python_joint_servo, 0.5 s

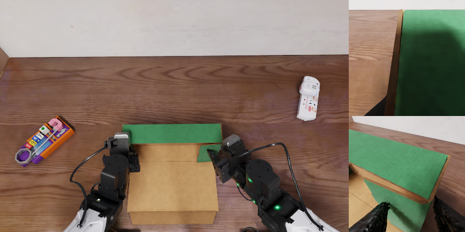R joints 37 51 10 21 4 0, 260 -83 142, 81 48 -34, 52 -86 3, 49. L joints -22 54 8 20 -18 -10, 290 201 106, 91 1 -41, 1 -100 0, 9. Camera -13 41 818, 50 1 -87, 0 -100 -1
right.servo_j([0.652, 0.891, 0.180, 0.374, 0.078, 0.007])
right.gripper.move(0.049)
left.servo_j([-0.389, 0.946, 0.132, 0.349, -0.315, -0.182])
left.gripper.move(0.009)

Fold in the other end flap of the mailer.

right.servo_j([0.977, 1.290, 0.380, 0.318, 0.827, 0.468])
right.gripper.move(0.048)
left.servo_j([-0.391, 0.953, 0.123, 0.344, -0.271, -0.148])
left.gripper.move(0.000)
